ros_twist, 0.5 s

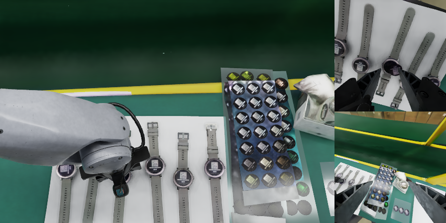R 356 -294 338, 56 16 -81, 27 -96 0, 82. L 292 120 38, 1 -2 -100, -27 96 -2, 41. Camera 108 23 847, 37 -2 -93, -5 -100 0

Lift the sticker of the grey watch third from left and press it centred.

right_twist: {linear: {x: 0.000, y: 0.000, z: 0.000}, angular: {x: 0.00, y: 0.00, z: 0.00}}
right_gripper: {position: 0.082}
left_twist: {linear: {x: -0.003, y: 0.023, z: -0.006}, angular: {x: -0.01, y: -0.01, z: 0.00}}
left_gripper: {position: 0.040}
